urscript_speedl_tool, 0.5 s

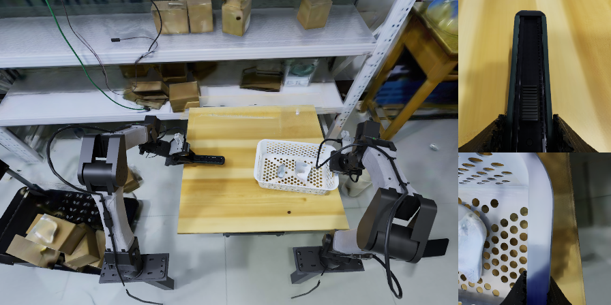R 356 769 440, -9 94 33, 98 15 -15, 11. L -160 819 518, 82 58 0, -9 13 -99, 34. Camera 876, -1 83 55, 100 2 0

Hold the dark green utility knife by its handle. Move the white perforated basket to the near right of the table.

speedl(in_tool([-0.059, 0.048, 0.008, 0.04, -0.02, -0.12]), a=5) # right
rq_move(255) # right
speedl(in_tool([0.048, -0.113, 0.071, 0.06, 0.00, -0.06]), a=5) # left
rq_move(255) # left
